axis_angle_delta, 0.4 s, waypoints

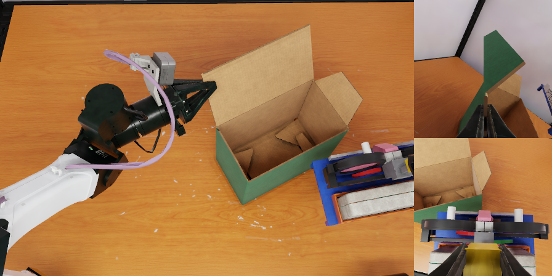R 173 -281 352, 66 9 -75, 17 -98 4, 26. L 349 2 247, 47 -88 0, -78 -42 46, 2. Camera -7 -6 850, 40 2 -92, 0 -100 -2

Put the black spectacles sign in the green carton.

right position: 1.3 4.7 3.3; rotation: 0.26 -0.52 0.81 12.4; gripper: 0.0
left position: -0.1 -0.2 0.0; rotation: 0.03 -0.56 -0.83 0.4; gripper: 0.0
